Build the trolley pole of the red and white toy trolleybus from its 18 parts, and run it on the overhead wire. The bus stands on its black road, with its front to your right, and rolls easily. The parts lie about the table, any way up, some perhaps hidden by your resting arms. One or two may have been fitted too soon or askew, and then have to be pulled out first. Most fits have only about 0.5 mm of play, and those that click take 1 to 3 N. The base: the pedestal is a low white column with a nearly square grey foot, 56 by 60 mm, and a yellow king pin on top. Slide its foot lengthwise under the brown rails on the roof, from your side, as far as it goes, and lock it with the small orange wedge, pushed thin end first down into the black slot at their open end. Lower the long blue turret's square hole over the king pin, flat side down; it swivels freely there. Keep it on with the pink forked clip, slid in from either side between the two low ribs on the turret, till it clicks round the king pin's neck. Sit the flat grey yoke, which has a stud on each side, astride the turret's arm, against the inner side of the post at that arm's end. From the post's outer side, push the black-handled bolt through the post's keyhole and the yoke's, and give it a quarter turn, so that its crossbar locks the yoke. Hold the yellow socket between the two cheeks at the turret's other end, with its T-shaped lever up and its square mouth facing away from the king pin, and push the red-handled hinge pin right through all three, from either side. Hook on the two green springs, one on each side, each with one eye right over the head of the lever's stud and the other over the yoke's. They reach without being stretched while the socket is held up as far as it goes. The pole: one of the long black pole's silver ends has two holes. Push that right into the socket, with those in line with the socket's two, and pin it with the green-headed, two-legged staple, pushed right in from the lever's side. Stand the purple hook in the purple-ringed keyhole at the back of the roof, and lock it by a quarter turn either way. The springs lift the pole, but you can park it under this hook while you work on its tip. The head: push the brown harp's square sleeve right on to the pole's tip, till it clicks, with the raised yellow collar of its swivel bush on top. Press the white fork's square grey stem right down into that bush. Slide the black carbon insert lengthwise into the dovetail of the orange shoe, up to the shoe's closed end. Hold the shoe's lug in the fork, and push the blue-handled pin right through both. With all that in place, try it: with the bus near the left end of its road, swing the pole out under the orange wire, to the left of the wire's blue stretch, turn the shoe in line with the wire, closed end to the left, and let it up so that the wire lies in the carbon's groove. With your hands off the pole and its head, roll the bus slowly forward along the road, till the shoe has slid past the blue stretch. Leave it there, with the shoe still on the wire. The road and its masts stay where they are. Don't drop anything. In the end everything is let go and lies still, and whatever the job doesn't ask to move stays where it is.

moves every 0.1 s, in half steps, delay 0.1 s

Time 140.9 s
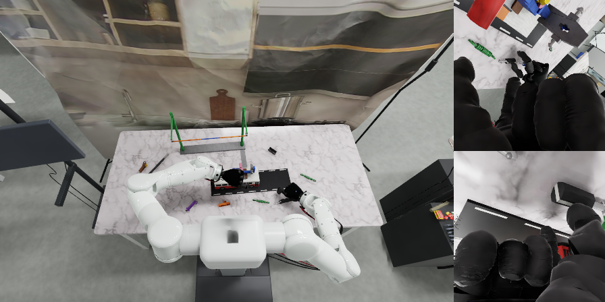C559 R567838380443580484526499403030e602767281 L509805387530595497595470497048e400740350

R501508482
R501508482
R502508483
R501508484
R503506486
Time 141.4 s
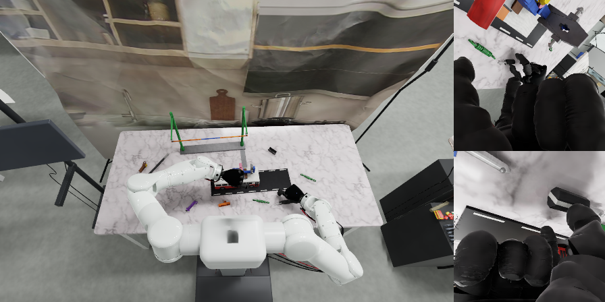C559 R567839378443580484526499403030e604765279 L509805387530595497595470497048e400740350

R501498490
R501488496
R500484500
R500484500
R510472490499498499516
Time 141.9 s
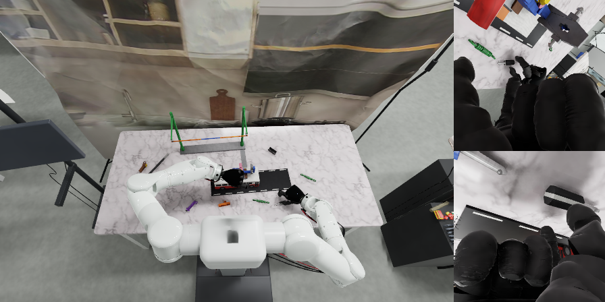C559 R568837376443580483526498403030e605763278 L509805387530595497595470497048e400740350

R521460481498498496516
R515474484498500496508
R504494493
hold
hold
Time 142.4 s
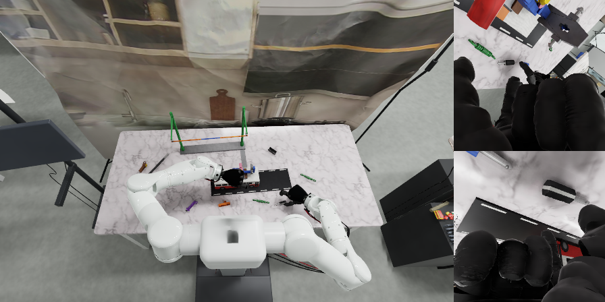C559 R570831374445581482526497404043e607759275 L509805387530595497595470497048e400740350

hold
R500518500496500499489
R499532501494502497489
R497532500494502497500
R497526500496500499496
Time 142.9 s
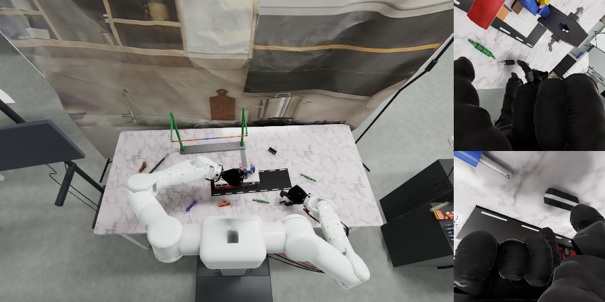C559 R571835374446582481525494403034e607760276 L509805387530595497595470497048e400740350

R500522500496500499500
R499520499
R497516497
R499516499
R499516499
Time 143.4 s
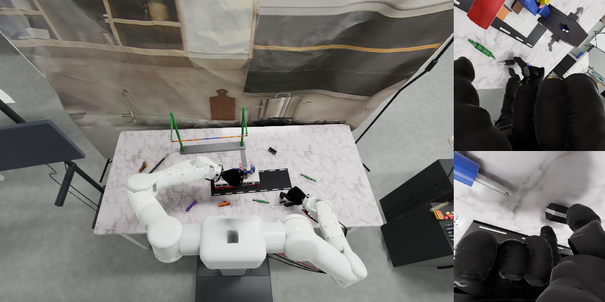C559 R571840374446582479525492404030e606762278 L509805387530595497595470497048e400740350

R497516497
R496508499497500500471
R496504499497500500471
R497500500500500500487
R496500499501500501487
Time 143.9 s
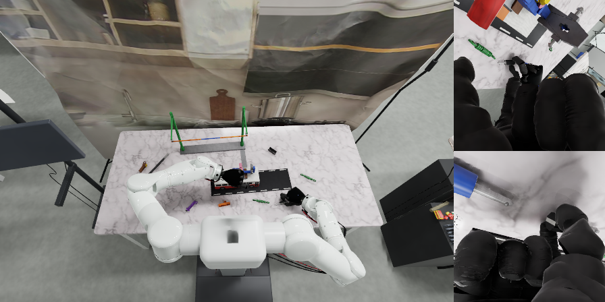C559 R571842374447582478524490404016e605764279 L509805387530595497595470497048e400740350

R496500499501500501487
hold
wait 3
R500486500
R500470500
R503462503
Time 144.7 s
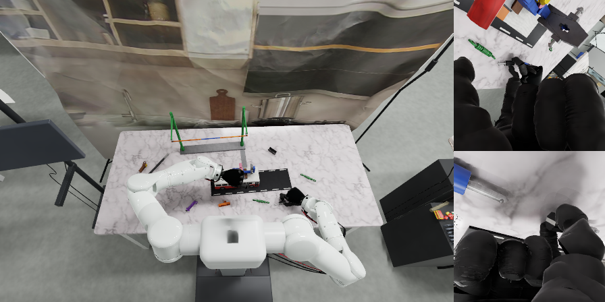C559 R570840374446581479525491403016e605763278 L509805387530595497595470497048e400740350

R504462501
R504476501
R503492503
hold
hold
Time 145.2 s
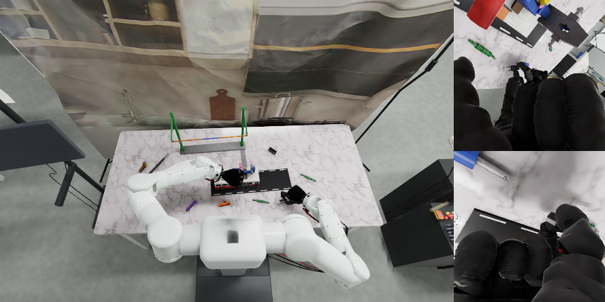C559 R570835374446581479525491403016e607760277 L509805387530595497595470497048e400739350

R491482521489502497490 L508488491495492509500
R478464543476506496490 L518476484489486514500
R474458547483504498490 L519470483492490511500
R474460547484504496490 L518472484492490511500
R473460549479506496490 L521470481488486516500
R474460547483504498490 L521470484490490513500
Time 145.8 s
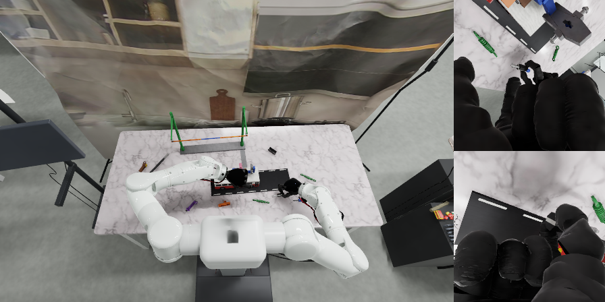C559 R566828383446578467518472406016e608762286 L512801383518598490598483512048e400737351

R474462547483506498490 L522470483492492511500
R471460550479508496490 L522470483489486514500
R476462546483506498490 L521470484492490511500
R474462547483506498490 L519470485492490511500
R473462551477508498490 L521470484488486516500
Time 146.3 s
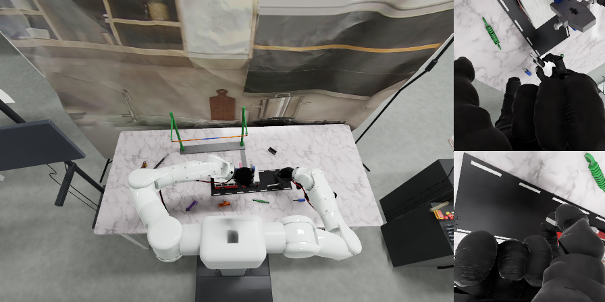C559 R559819393446572456511455412016e607764303 L516795379508598481597497524048e404734354

R474462547483506500490 L521472484490490513500
R476462549483506498490 L521470487493490513500
R476462549479506496490 L519472485490486516500
R474462547482506499490 L522472485492490511500e529490516
R480470539486506500490 L513484493497496506500e516500507
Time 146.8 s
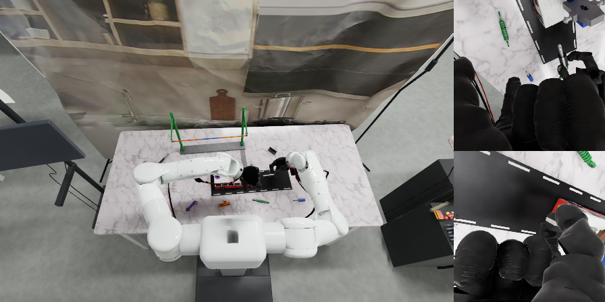C559 R553810404445564446505438422016e600766322 L521788375497596471593514535048e410730358

R479478530489504500490 L506492500
R482482524490504499490
R486486520491502497490e495480534
R490490516493502499490e502478527
R493496510
